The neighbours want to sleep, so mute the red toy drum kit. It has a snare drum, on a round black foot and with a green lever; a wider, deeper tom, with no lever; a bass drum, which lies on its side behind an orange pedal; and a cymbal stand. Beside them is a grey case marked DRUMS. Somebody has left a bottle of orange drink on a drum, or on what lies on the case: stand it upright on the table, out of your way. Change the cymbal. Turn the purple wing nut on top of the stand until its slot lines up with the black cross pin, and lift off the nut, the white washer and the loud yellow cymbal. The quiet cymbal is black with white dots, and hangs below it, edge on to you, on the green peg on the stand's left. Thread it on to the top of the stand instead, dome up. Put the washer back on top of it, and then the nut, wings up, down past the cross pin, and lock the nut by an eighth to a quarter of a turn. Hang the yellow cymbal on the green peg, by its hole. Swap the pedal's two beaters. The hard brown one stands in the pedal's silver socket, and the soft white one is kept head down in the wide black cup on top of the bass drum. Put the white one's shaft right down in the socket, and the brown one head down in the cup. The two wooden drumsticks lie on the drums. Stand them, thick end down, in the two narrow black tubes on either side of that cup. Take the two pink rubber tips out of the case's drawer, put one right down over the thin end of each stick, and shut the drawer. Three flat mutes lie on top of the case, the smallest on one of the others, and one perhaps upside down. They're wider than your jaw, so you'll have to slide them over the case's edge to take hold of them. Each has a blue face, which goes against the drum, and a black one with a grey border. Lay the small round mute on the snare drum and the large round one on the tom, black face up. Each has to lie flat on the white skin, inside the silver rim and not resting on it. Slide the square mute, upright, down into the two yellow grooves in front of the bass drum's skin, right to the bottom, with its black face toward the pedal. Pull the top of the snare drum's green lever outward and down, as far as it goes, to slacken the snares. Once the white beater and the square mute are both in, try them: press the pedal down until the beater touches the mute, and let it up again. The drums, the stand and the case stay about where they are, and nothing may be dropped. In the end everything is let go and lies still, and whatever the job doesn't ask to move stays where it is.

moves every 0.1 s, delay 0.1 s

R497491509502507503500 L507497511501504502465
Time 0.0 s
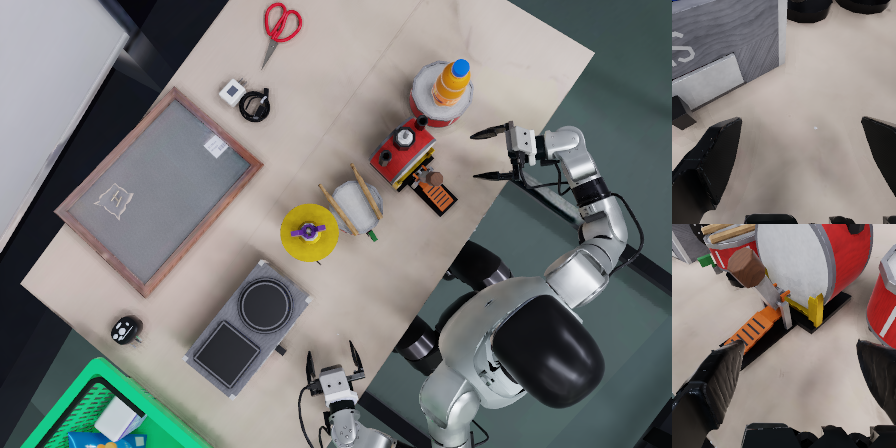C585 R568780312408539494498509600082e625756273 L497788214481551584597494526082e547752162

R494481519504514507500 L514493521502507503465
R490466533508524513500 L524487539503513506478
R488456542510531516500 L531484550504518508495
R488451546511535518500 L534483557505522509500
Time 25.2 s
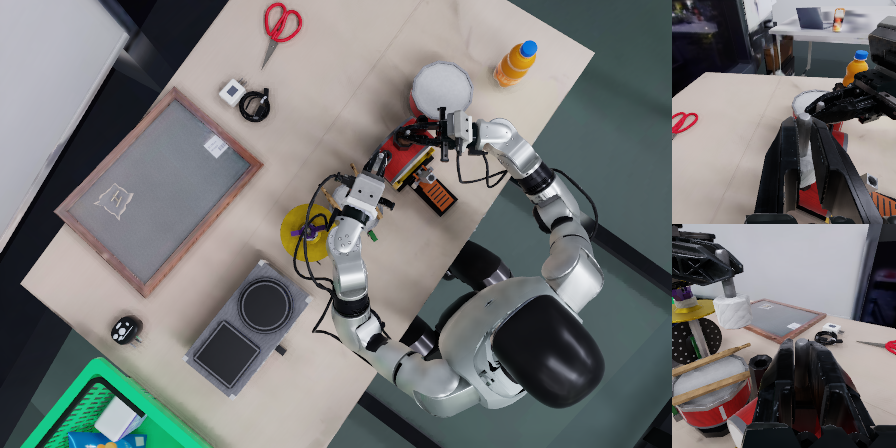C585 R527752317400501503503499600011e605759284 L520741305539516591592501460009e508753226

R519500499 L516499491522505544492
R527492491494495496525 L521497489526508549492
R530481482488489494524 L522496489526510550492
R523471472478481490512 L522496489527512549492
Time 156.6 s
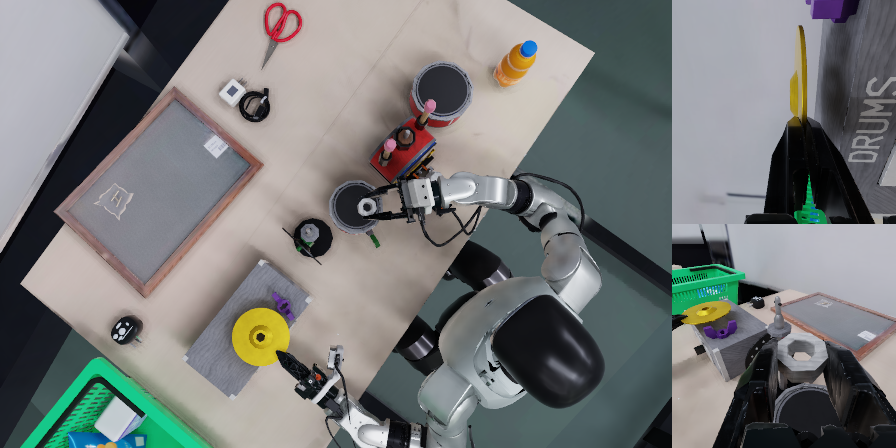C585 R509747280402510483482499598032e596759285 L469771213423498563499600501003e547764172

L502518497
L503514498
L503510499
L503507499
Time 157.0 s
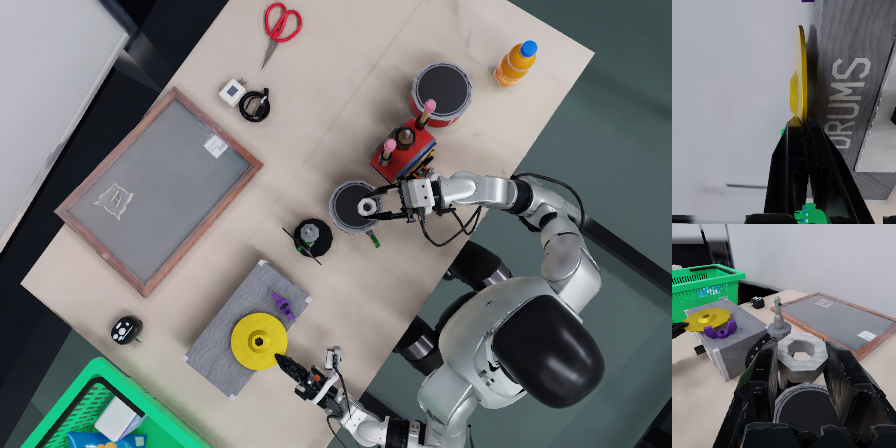C585 R509747280402510483482499598032e596759285 L468776211421498561499600501003e547765174

L503506499499500498522
L503505499499500498522
L503505500499500498515
L503505500
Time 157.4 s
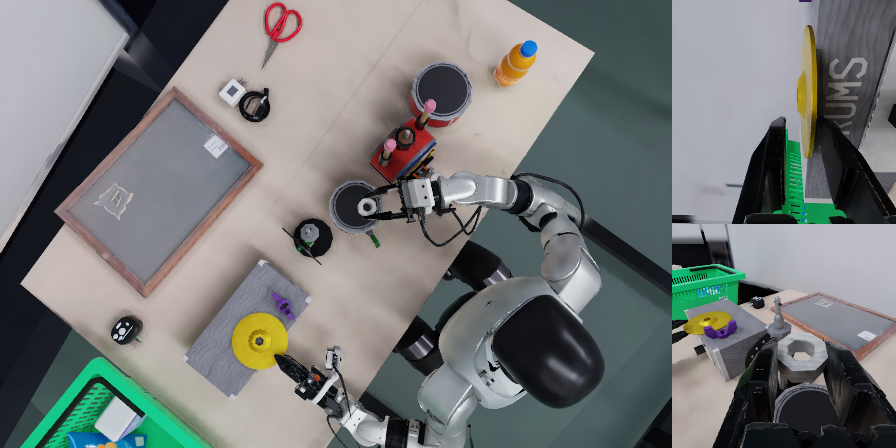C585 R509747280402510483482499598032e596759285 L468776211421498561499600501022e547765174

L502505500
L501504499
L501503499
L501502499
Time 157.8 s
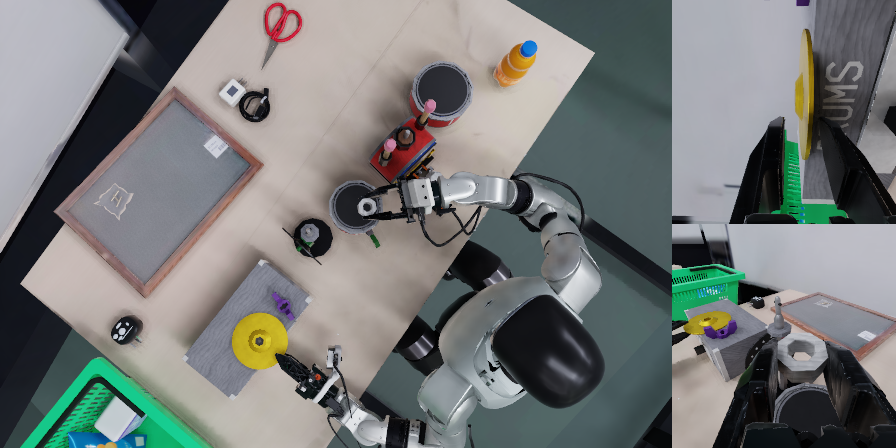C585 R509747280402510483482499598032e596759285 L469777212421499561499600501023e548765174

hold
hold
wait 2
L508500494
L516500487
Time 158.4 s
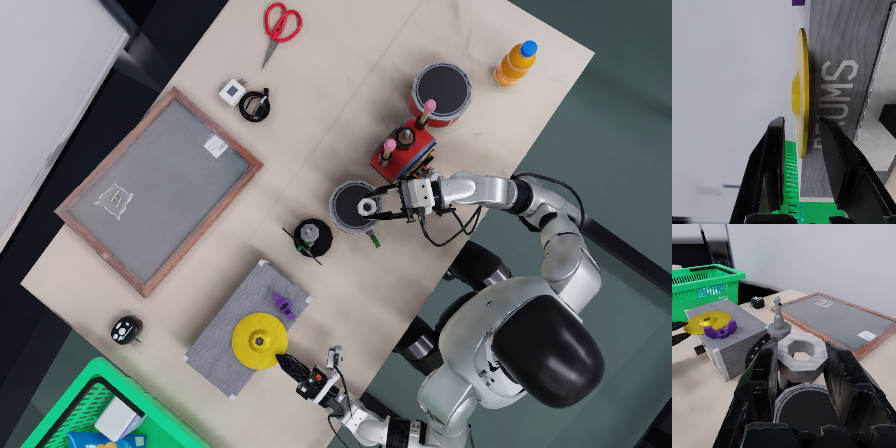C585 R509747280402510483482499598032e596759285 L469778211421500561501600500023e549765173

L525495494492505503500
L529489504484510505500
L526482528472516508500
L520480545464520509500
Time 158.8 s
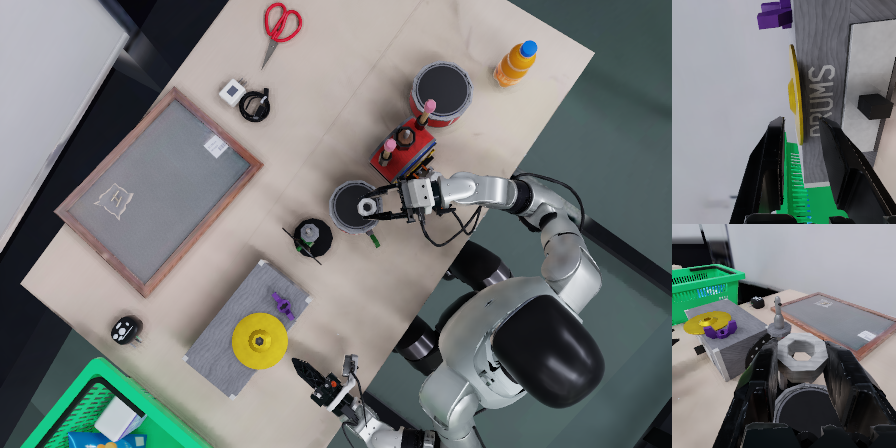C585 R509747280402510483482499598032e596759285 L478777210426508566499599486023e553761170

L517477558459522511500
L518479561457521511500
L517482560457521514500
L516487556458521515500
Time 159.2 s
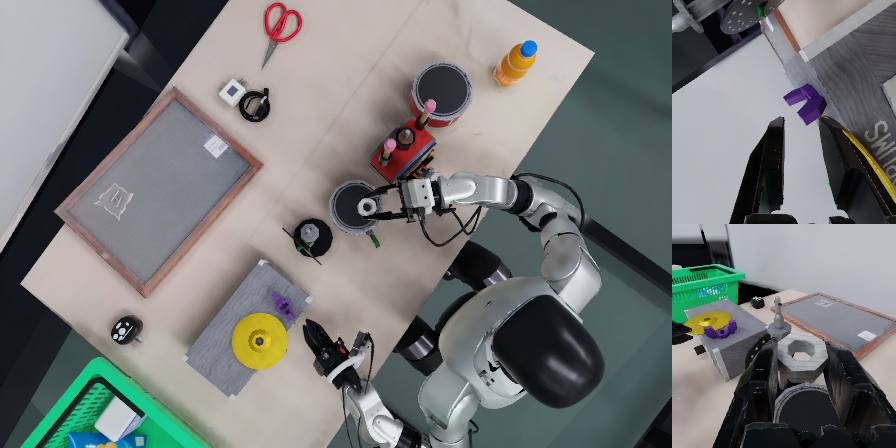C585 R509747280402510483482499598032e596759285 L483770227441532574481583448023e546758166

L514496546462519515500
L512503537464518515500
L510511528466516516500
L507515524467516518500
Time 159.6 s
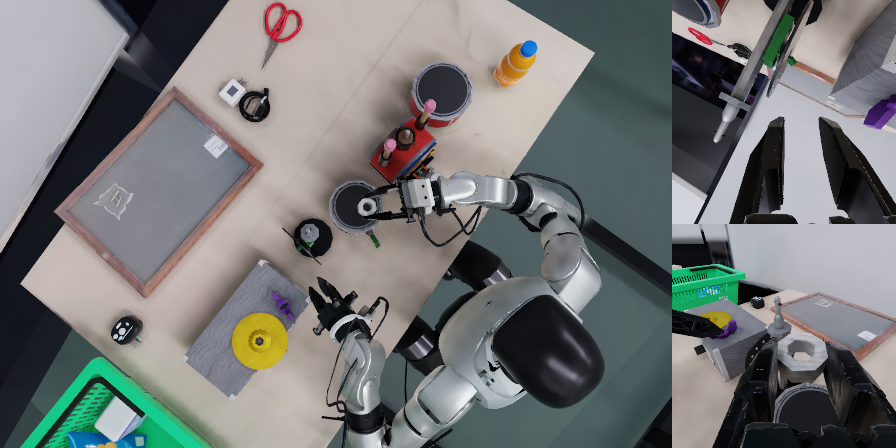C585 R509747280402510483482499598032e596759285 L488763248450555567445539426023e515753175

L504517516473513516500
L501516511477511515500
L499512503486506509500
L496505500494502505500
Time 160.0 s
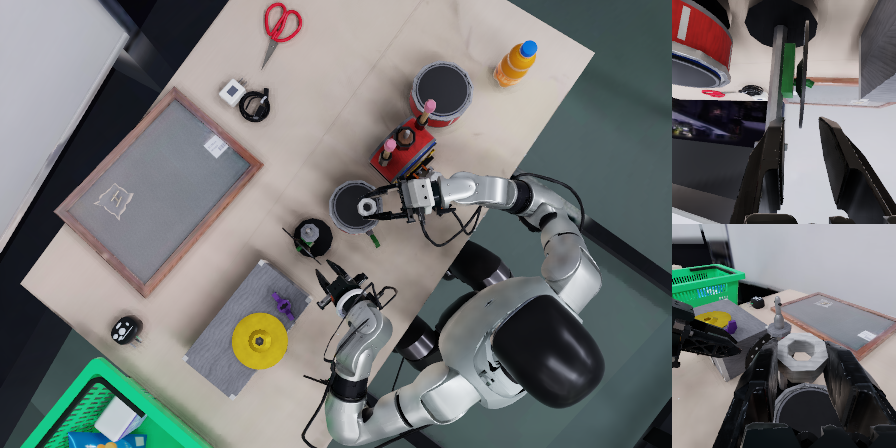C585 R509747280402510483482499598032e596759285 L491767255450564559428508431023e504748187

L495501499
L493497500
L494496501
L494496501
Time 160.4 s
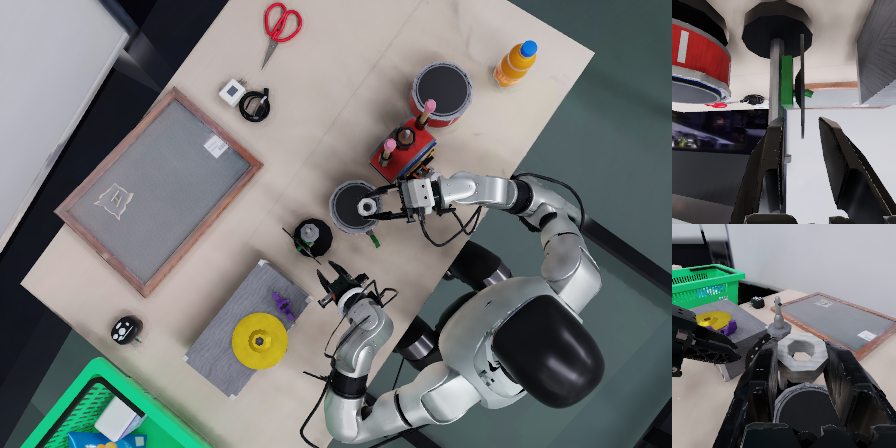C585 R509747280402510483482499598032e596759285 L491769255450566556426502432023e503748188

L494496501
L496496501
L497497501
L499498500
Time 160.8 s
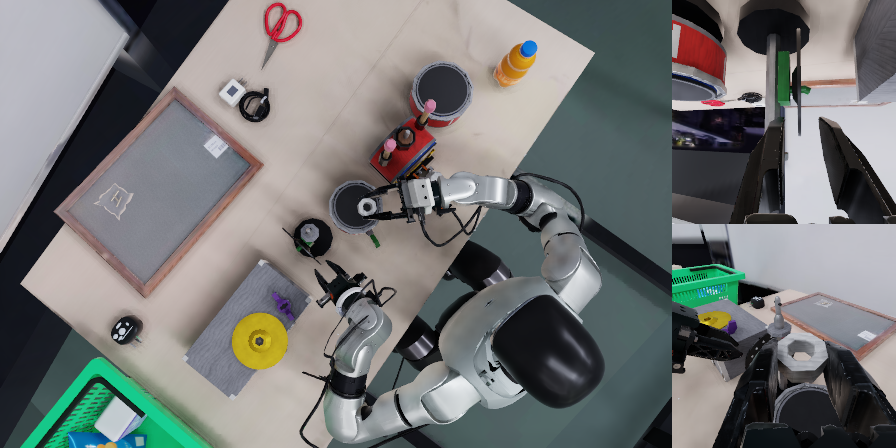C585 R509747280402510483482499598032e596759285 L490768255449565556427501432023e503748188

hold
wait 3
L495506506
L489512511500499501500
L486517512
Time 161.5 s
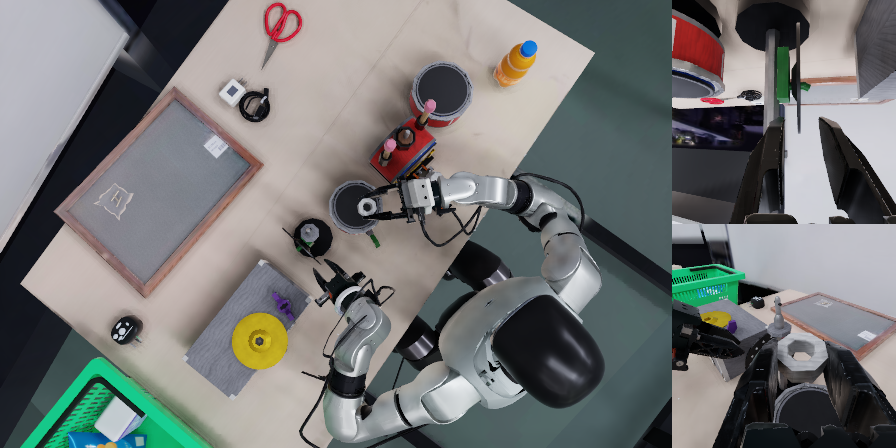C585 R509747280402510483482499598032e596759285 L489768256448564556427501431023e503748188

L487518511
L491512506
L496506503
L500503501
